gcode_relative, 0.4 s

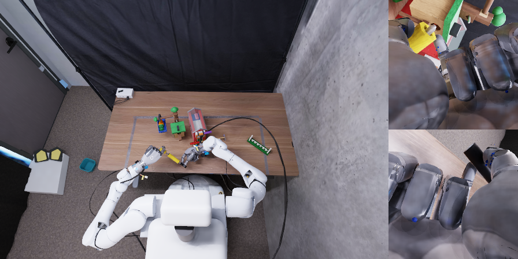R 317 67 94, -83 39 -40, -52 -27 81, 14, tips -53 -151 231, -51 -173 231, -28 -145 135, -6 -146 132, 13 -153 122. L 395 217 194, 80 -5 -59, 46 -57 68, 29, tips -70 148 217, -70 185 218, -37 152 123, -16 154 122, 3 162 113. Camera -103 -32 1455, 46 2 -89, 1 -100 -2

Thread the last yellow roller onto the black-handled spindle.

T1 G91 G1 X0.0 Y0.0 Z0.0 A0.0 B0.0 C0.0 S0.0
T2 G91 G1 X-0.5 Y-0.1 Z-0.7 A0.0 B0.1 C0.0 S21.0
T2 M100 (thumb) 1.5 2.7 -0.9
T2 M100 (index) 0.8 -2.0 -0.6
